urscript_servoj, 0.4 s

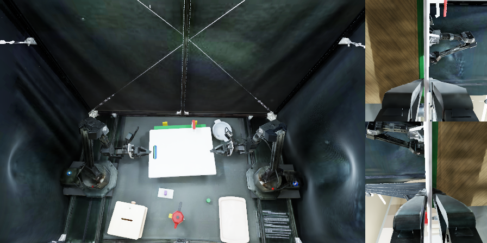R joints -64 26 63 112 90 -89, 146 -167 108, -8 100 -1, -1 -1 -100, 6. L joints 62 25 72 -122 93 96, 132 183 108, 5 -100 0, 0 0 100, 6. Camera -219 17 1239, 44 -1 -90, 1 -100 2
servoj([-1.1215, 0.4455, 1.0989, 1.9607, 1.5719, -1.5564]) # right
rq_move(232) # right
servoj([1.0847, 0.4276, 1.2573, -2.1253, 1.6229, 1.6809]) # left
rq_move(231) # left

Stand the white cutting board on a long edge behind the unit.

servoj([-1.0131, 0.3852, 1.2292, 2.0741, 1.5969, -1.6245]) # right
rq_move(255) # right
servoj([0.8818, 0.3847, 1.3777, -2.3338, 1.6839, 1.7286]) # left
rq_move(255) # left
